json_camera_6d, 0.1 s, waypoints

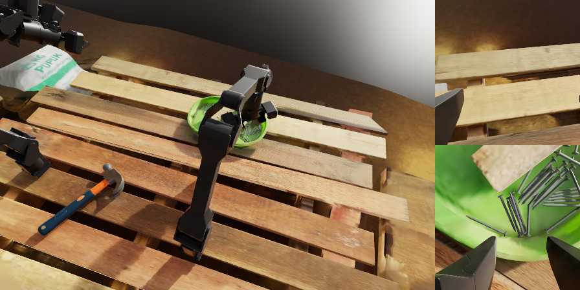R 105 -58 951, -2 53 84, 94 -29 21, 37. L -471 -346 888, 34 -18 92, 90 35 -27, 86. Camera 807, 0 -59 -81
{"right": {"position": [0.105, -0.058, 0.951], "rotation": [-0.354, -0.794, 0.494, 0.935, -0.289, 0.205], "gripper": 0.037}, "left": {"position": [-0.471, -0.346, 0.888], "rotation": [0.273, -0.920, -0.281, 0.899, 0.348, -0.267], "gripper": 0.086}}

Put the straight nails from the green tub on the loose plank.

{"right": {"position": [0.105, -0.044, 0.975], "rotation": [-0.431, -0.722, 0.541, 0.902, -0.327, 0.282], "gripper": 0.037}, "left": {"position": [-0.472, -0.346, 0.888], "rotation": [0.272, -0.920, -0.281, 0.899, 0.347, -0.265], "gripper": 0.086}}
